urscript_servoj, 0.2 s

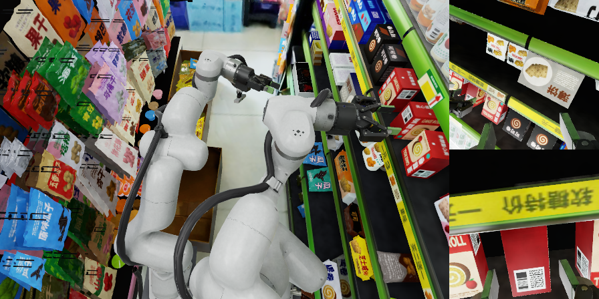R joints -45 -58 27 -139 -65 114 -95, 284 -452 51, -6 -100 0, 100 -6 -1, 70. L joints -11 44 0 -61 -84 73 -101, 598 -192 -164, -49 -87 -1, 78 -44 -46, 72. Camera -170 -12 615, 52 1 -85, 4 -100 1
servoj([-0.7783, -1.0064, 0.4693, -2.4323, -1.1348, 1.9874, -1.6518]) # right
rq_move(51) # right
servoj([-0.1968, 0.7613, -0.0084, -1.0577, -1.4729, 1.2735, -1.7594]) # left
rq_move(46) # left

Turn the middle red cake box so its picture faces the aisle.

servoj([-0.7900, -0.9919, 0.4504, -2.4322, -1.1603, 2.0097, -1.6376]) # right
rq_move(52) # right
